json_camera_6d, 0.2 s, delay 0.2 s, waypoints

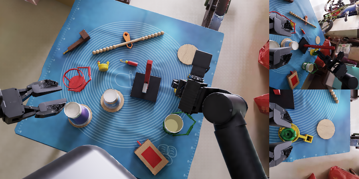R 194 -14 911, 15 -13 98, 95 31 -10, 37. L -223 16 731, 79 -21 58, 42 88 -25, 31. Camera 941, 0 -28 -96
{"right": {"position": [0.194, -0.014, 0.911], "rotation": [0.291, -0.941, -0.172, 0.945, 0.310, -0.100], "gripper": 0.037}, "left": {"position": [-0.223, 0.016, 0.731], "rotation": [0.455, -0.436, -0.777, 0.416, 0.875, -0.247], "gripper": 0.031}}

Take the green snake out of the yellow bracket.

{"right": {"position": [0.180, -0.010, 0.883], "rotation": [0.287, -0.944, -0.163, 0.949, 0.304, -0.090], "gripper": 0.000}, "left": {"position": [-0.222, 0.016, 0.731], "rotation": [0.450, -0.439, -0.778, 0.418, 0.873, -0.251], "gripper": 0.030}}
